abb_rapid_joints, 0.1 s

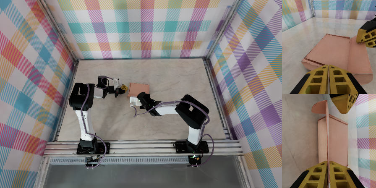R joints 51 105 50 15 23 -53, 336 4 62, 74 29 -60, 65 -8 76, 1. L joints -5 121 56 26 67 36, 407 112 63, 21 -94 -25, -98 -22 1, 0. Camera -162 0 963, 50 0 -86, -1 -100 -1
T_ROB_R: MoveAbsJ [51.2,105.4,49.9,15.1,23.2,-52.8], vmax, fine, tool0;
T_ROB_R: g_MoveTo 0.9;
T_ROB_L: MoveAbsJ [-5.4,121.2,56.3,26.2,67.2,36.1], vmax, fine, tool0;
T_ROB_L: g_MoveTo 0.0;

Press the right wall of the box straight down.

T_ROB_R: g_MoveTo 0.0;
T_ROB_L: MoveAbsJ [-5.7,121.4,55.1,27.3,67.2,36.1], vmax, fine, tool0;
